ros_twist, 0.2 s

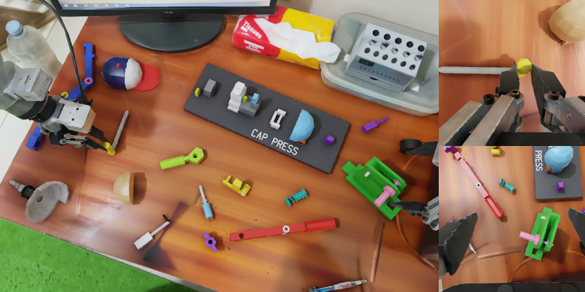R 461 -204 247, 4 49 -87, 99 -12 -2, 83. L 409 304 48, 0 -50 -86, -100 -6 3, 13. Camera 240 4 842, 29 10 -95, 32 -95 0

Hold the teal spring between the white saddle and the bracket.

right_twist: {linear: {x: 0.000, y: 0.000, z: 0.000}, angular: {x: 0.00, y: 0.00, z: 0.00}}
right_gripper: {position: 0.084}
left_twist: {linear: {x: 0.000, y: 0.000, z: 0.000}, angular: {x: 0.00, y: 0.01, z: 0.01}}
left_gripper: {position: 0.000}
